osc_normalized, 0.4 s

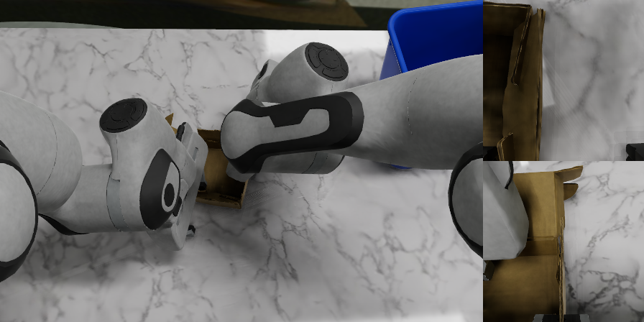R 568 43 59, 5 43 -90, 97 -24 -6, 2. L 454 119 17, -11 -28 -95, -98 19 5, 76. Camera 91 36 958, 43 0 -90, 0 -100 0

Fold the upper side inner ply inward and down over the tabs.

[0.002, -0.001, 0.006, 0.000, 0.000, 0.000, 1.00, 0.000, -0.001, 0.002, 0.000, 0.000, 0.000, -1.00]
